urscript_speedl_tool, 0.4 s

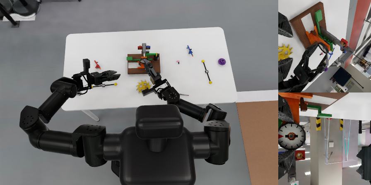R 25 1138 574, -51 0 86, 0 -100 0, 58. L -142 1101 471, 85 38 38, 53 -58 -61, 44. Camera 1250, -1 95 30, 100 1 0

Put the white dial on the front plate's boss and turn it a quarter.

speedl(in_tool([-0.004, 0.001, 0.006, 0.00, 0.00, 0.00]), a=5) # right
rq_move(208) # right
speedl(in_tool([0.000, 0.000, 0.000, 0.00, 0.00, 0.00]), a=5) # left
rq_move(135) # left
